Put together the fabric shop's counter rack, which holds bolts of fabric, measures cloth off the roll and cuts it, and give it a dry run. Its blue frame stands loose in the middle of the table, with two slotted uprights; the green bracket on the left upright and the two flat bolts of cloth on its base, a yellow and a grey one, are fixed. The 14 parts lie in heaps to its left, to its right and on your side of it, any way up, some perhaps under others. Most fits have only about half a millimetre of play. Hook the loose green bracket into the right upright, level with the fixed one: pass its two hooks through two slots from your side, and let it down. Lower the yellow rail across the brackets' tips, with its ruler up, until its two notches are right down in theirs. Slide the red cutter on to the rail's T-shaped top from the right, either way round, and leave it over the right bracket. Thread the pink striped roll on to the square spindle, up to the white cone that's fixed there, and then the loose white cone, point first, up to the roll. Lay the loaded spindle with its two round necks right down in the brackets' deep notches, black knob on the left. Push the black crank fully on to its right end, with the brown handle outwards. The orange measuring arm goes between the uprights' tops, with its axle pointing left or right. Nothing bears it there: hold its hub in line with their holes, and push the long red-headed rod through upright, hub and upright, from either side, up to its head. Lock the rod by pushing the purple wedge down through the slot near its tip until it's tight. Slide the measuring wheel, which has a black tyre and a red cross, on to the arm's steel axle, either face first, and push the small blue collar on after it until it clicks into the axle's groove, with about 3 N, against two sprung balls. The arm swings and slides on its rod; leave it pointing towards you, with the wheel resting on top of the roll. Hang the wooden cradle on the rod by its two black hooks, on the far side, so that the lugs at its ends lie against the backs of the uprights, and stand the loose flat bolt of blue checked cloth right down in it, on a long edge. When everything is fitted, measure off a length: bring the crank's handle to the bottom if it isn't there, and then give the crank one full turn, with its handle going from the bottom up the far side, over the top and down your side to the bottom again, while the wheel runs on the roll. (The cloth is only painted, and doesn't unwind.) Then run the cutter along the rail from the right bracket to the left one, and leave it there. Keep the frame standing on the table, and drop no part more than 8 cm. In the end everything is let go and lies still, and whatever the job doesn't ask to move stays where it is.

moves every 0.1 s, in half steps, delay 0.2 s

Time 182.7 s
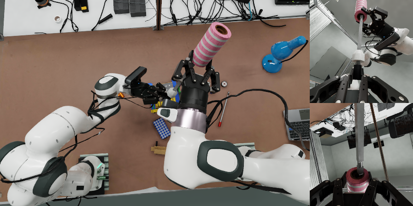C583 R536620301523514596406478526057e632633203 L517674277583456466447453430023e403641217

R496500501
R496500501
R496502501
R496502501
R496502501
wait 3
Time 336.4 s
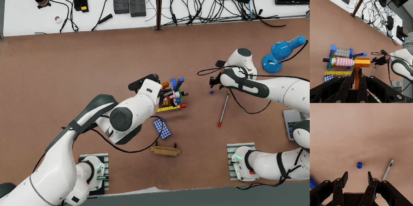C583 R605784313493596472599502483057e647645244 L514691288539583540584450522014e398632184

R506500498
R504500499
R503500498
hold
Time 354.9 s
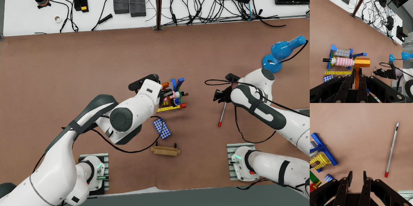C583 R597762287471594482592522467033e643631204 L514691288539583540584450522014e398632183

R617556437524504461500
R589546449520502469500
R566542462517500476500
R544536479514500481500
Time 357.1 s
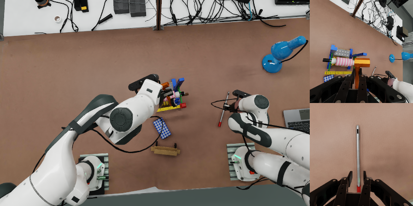C583 R624784275500600500594500465033e640631200 L514691288539583540584450522014e398632183

R496572498495496503500
R492572496496498505500
R492566496496500505500
R491552497496502505500
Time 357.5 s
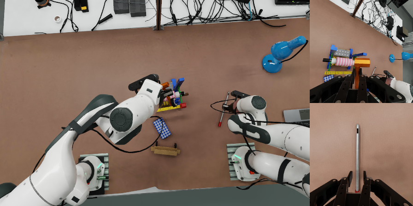C583 R625791275501600500595499468033e641632208 L514691288539583540584450522014e398632183

R493540500
R496528505
R500520510
R500512510
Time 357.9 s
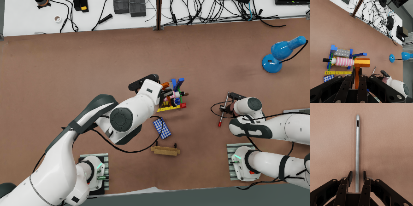C583 R624799274499600499595500468033e646634222 L514691288539583540584450522014e398632183

R497506507
R495500506
R496498505
R497498507
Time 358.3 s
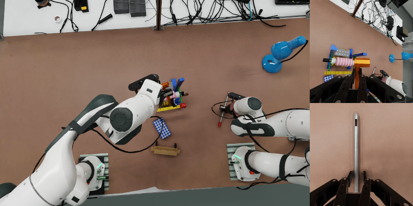C583 R624801274499600498594501467033e648636226 L514691288539583540584450522014e398632183

R497498507
R498498504
hold
hold
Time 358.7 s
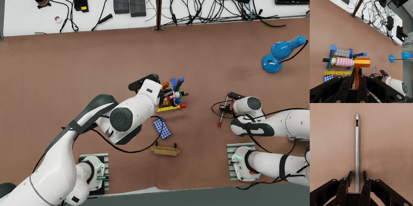C583 R624801275499600499594501467033e648636227 L514691288539583540584450522014e398632183

hold
hold
hold
hold
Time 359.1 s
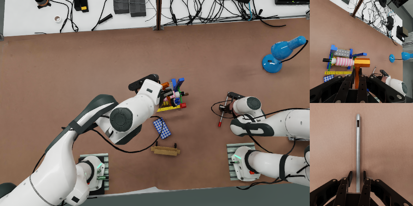C583 R623801275499600499594501467033e648636227 L514691288539583540584450522014e398632183

hold
hold
hold
R501498502500500500467
R501498502500500500467
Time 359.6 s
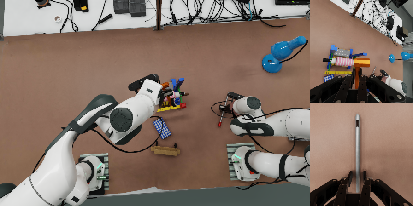C583 R624801275499600498594501467033e648636227 L514691288539583540584450522014e398632183

R501498502500500500468
R500498500500500500484
R500498500500500500491
R500498500500500500491
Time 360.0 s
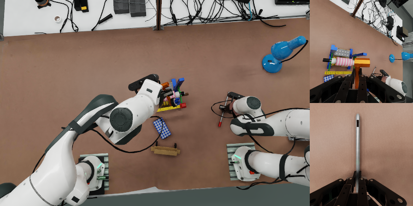C583 R624801275499600498594500467010e648636227 L514691288539583540584450522014e398632183

R500498500500500500491
hold
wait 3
R504482499 L513516501498502501490
R504466499 L526532502498506501490
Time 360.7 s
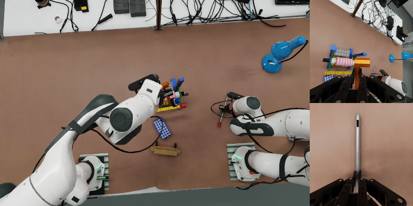C583 R623801275499600498594500467010e648636226 L514691288539583540584450522014e398632184

R505442504501494497491 L549558505496510501490
R508420512504488495491 L572582509494514502490
R507420532503468486491 L599606517493518505490
R505426550500452478491 L617620522493522505490
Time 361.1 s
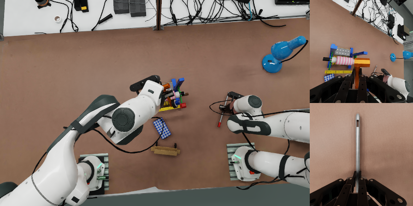C583 R622798274497600496594502466010e646634221 L515694287539584538585451521014e400633185

R510444564500440471491 L621616528496524505490
R516460574497434468491 L619608532499524506490
R528470580499436467491 L603590534502520506490
R529476582501438466491 L587572532505518507490
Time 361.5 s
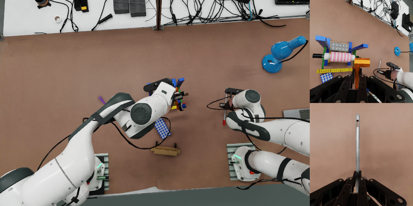C583 R622787279508600496599491489010e641632210 L528711286539587531588455517014e408635195

R530480586503438466491 L572552531505516504490
R528482590507440464491 L560540527505514504490
R527482596510440464491 L543524524507510503490
R527480600514442464491 L530514523506508501490
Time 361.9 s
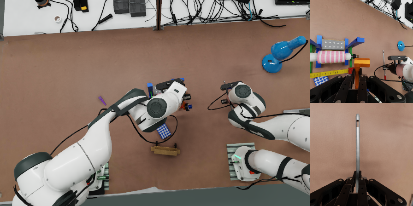C583 R629781290529596503593471522010e642632213 L538722287538588527590458511014e417639204

R524476605520442465491 L521508520506506501490
R522472606523442467491 L515504519506506501490
R512468606527444469491 L514506517506506501490
R506464605530444470491 L514506517506506501490
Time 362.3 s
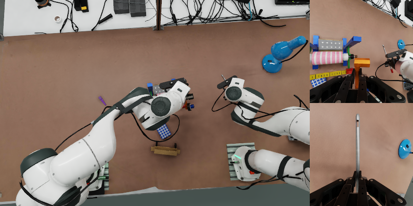C583 R634776304545587522574450546010e644633217 L541724288538588527590458510014e419640206

R491458601534444472491 L513508515503504501490
R481456596537444472491 L512508514
R462452586539444476491 L508506509
R448448577541444479491 L505502504
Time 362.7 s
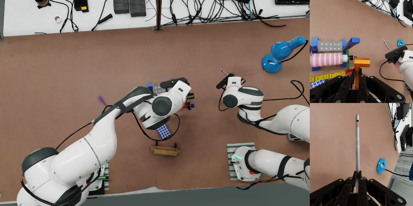C583 R636768319549572548548431554010e645633218 L542724289538588528591459508014e420641207

R426442563544444482491
R414436552545442484491 L497496499
R398430531547442487491 L494494499
R390424512548442489491 L494496499
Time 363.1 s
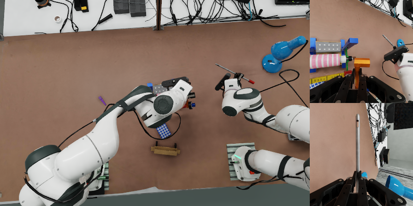C583 R631759331541553575524415547010e644633218 L543725290539588527591458507014e421642209

R379418486549440493491 L493498497
R374412468549440493491 L495498496
R369410444548440496491 L495498496
R370410427548440499491 L495498496
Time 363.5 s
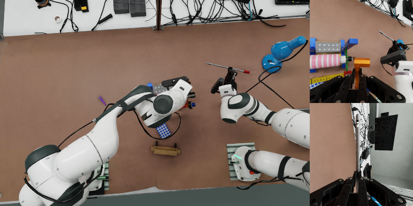C583 R615748336520530593507405529010e642633215 L543725290539588528590458507014e421642209

R383424420540448502491 L495498496
R399438419531456503491 L493498497
R416458431521466503491 L493498497
R426474444514474503491 L493500497
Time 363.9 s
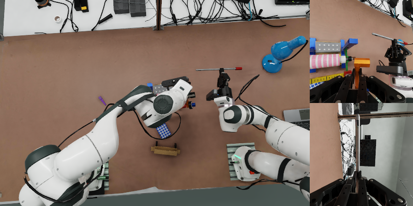C583 R597735329496507600500400507010e637632207 L543724290539588528590458507014e421642209

R437488458507482503491 L495502496
R444500471502486503491 L495504496
R464506479498490504491 L495504496
R478510486497494502491 L496502498
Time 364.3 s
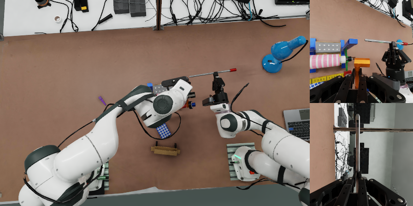C583 R586730323486498599499400498010e635632201 L543724290539588528590458507014e421642209

R488512489495496503491
R490512492495496503491
R490512492495496503491
R490512492495496503491
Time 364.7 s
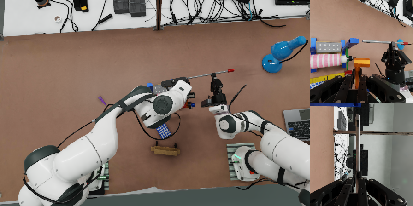C583 R583729322484497599499400497010e635632201 L543724290538588528591458507014e421642208

R493512493495496503491
R497512495
R501510497
R502508499
R502506499
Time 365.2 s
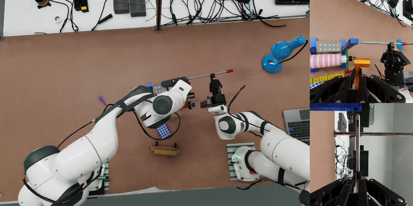C583 R582730321483498598500400498010e635632201 L543724290538588528591458507014e420642208

hold
hold
hold
hold
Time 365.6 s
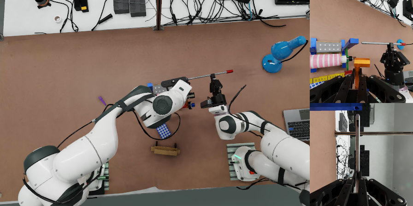C583 R583730321483499599501400500010e635632201 L543724290538588528591458507014e420642208

hold
hold
hold
hold
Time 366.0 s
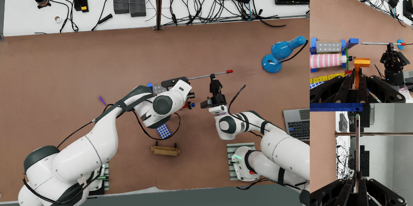C583 R582731320482499598501400500010e635632201 L542724290538588528591458507014e420642208

hold
R499500503503502501491
R496500505506504498491
R492498503506504498491
R487502502
R483504500
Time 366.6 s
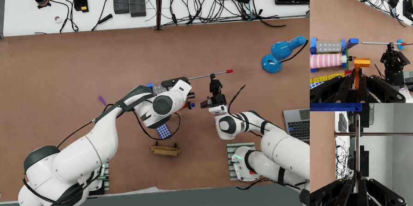C583 R582730321482498598501400498010e635632201 L542724290538588528591458507014e420642208

R483500500
R482498502
R483496504
R486496505502504496491
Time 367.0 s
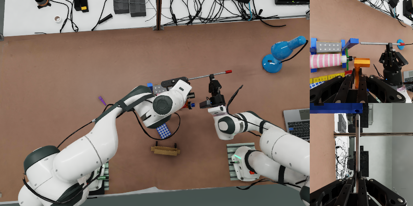C583 R581731320482497598502400498010e636632204 L542724290538588528591458507014e420642208

R488498503502504496491
R489496502502504496491
R491494501502504496491
R491492504501504494491
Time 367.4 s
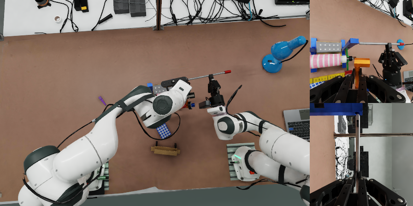C583 R580731320482497598503400498010e636632205 L542724290538588528591458507014e420642208

R489490505501506494491
R490492507501506494491
R490494507501506494491
R492498503501506494491
R494500502501506494491
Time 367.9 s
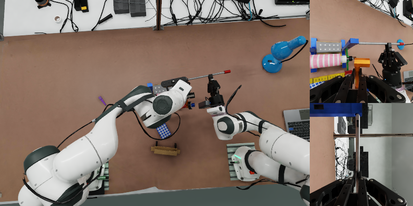C583 R580731320481497598503400497010e636632205 L542724290538588528591458507014e420642208

R493498500501506494491
R493496500501506494491
R494494502501506494491
R493492505501506494491
R491494504501506494491
R489496502501506494491
R488496503501506494491
R487496502501506494491
R487496502502506496491
R487496502502506496491
R487496502502506496491
R487496502501506494491
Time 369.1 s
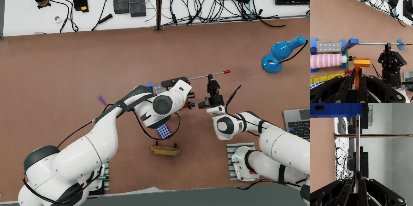C583 R579731320481497598503400497010e636632205 L542724290538588528591458507014e420642208

R487496502499504496491
R486496500
R487498499
R488500496
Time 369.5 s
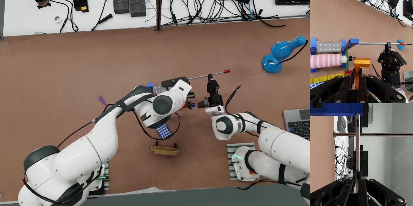C583 R579731321484496599501400497010e636633206 L542724290538588528591458507014e420642208

R488500496
R488500496
R488500496
R488500496
R488500496
R488500496
R493500497
R499500498500498500491
R504500499
R510500500500500500491
R512500499498504501491
R512500499497508499491
R512500499497508499491
R513500501497506499491
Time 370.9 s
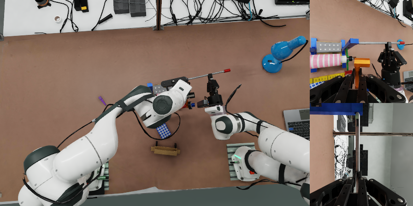C583 R579730321485497599500400497010e636633207 L542724290538588528591458507014e420642208

R511500502
R512500504
R517500503
R519500504
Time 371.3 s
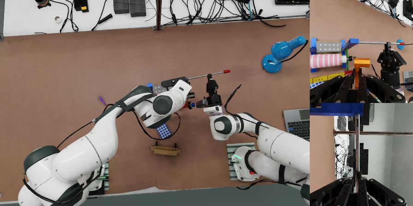C583 R578730320487498599500400498010e635633206 L542724290538588528591458507014e420642208

R519500504
R519498504
R517498503
R514498503
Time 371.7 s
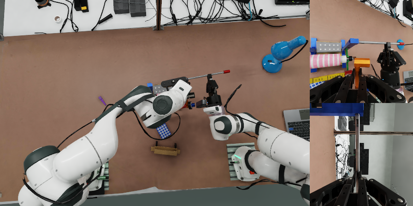C583 R578731320488498599500400498010e636633206 L542724290538588528591458507014e420642208

R509496499
R506496498
R505496497
R505496497
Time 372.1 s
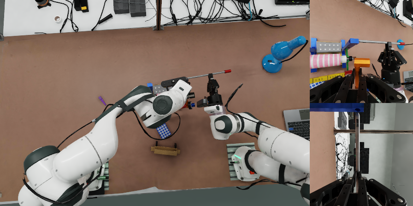C583 R580731321489499599500400499010e636633206 L542724290538588528591458507014e420642208

R505496497
R502496496
R501496497
hold
hold
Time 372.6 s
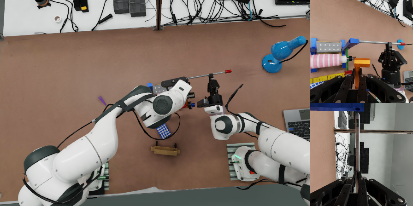C583 R580731321489498599500400498010e636632206 L542724290538588528591458507014e420642208

hold
hold
hold
R497502499503498501491
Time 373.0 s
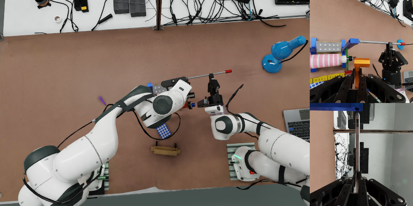C583 R581730321489498599500400498010e635632205 L543724290538588528591458507014e420642208

R497502499
R494502499
R493502500
R491502501
R489506505
R491508504
R492512503
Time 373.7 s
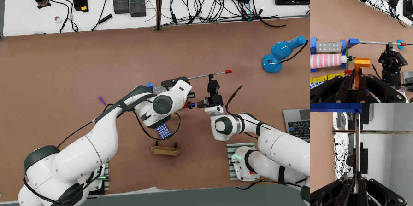C583 R580730320488497599500400497010e635632205 L543724290538588528591458507014e421642208

R494512502
R496512501
R496510501
R496508501
R495506503
R495504506
R493504507
R492506510
R492508510
R492510510
R493512507
R492514506
R492514503
R492512503
R492510503
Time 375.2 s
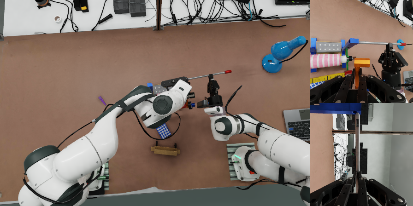C583 R579729320488496599500400496010e635632205 L543724290538588528591458507014e421642208

R494508502
R493506505
R492504506
R493506507
R492506510
R492508510
R491510511
R491512508
R490514507
R489512505
R487510506
R486510505
R485508506
R485508506
R485510506
R485508506
R485508506
R485508506
R485508506
R485506503
R487504502
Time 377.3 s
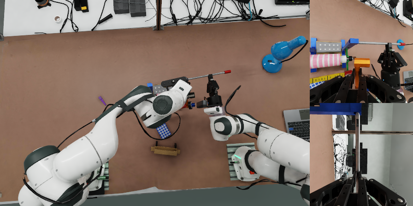C583 R579730320488496599501400496010e635633207 L543724290538588528591458507014e421642208

R486502500
R486500497
R487500495
R488500493
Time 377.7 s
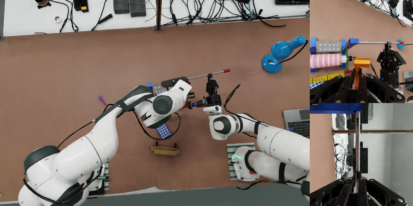C583 R579730321489496599502400496010e636633209 L543724290538588528591458507014e421642208

R487500492
R487500492
R487500492
R487500492
R487500492
R494500495
R501500497499498498491
R506500498
R510500500500500500491
R512500497501506497491
R514500495502510496491
R514500495502510496491
R513500498501508497491
R514500500
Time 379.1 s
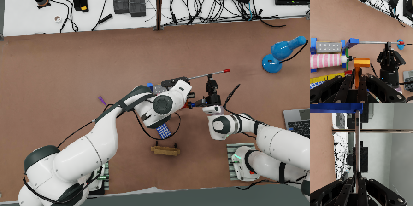C583 R579730321491496600501400496010e636633210 L543724290538588528591458507014e421642208

R521496503
R524496503
R523496501
R521496503
